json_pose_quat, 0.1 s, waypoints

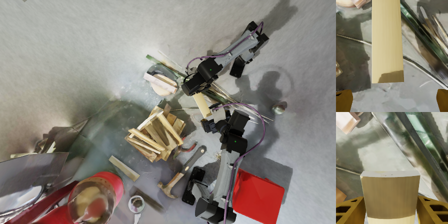R 201 -75 148, 4 3 -100, -68 -73 -5, 47. L 73 35 197, 38 -42 -82, -70 -72 4, 83. Camera 233 219 1007, 6 -15 -99, -92 -39 0
{"right": {"position": [0.201, -0.075, 0.148], "rotation": [0.023, -0.931, 0.365, -0.014], "gripper": 0.047}, "left": {"position": [0.073, 0.035, 0.197], "rotation": [0.132, 0.887, -0.353, 0.267], "gripper": 0.083}}

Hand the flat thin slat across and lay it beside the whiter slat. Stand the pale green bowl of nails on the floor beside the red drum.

{"right": {"position": [0.201, -0.076, 0.148], "rotation": [0.024, -0.929, 0.369, -0.010], "gripper": 0.004}, "left": {"position": [0.085, 0.029, 0.197], "rotation": [0.126, 0.888, -0.343, 0.279]}}
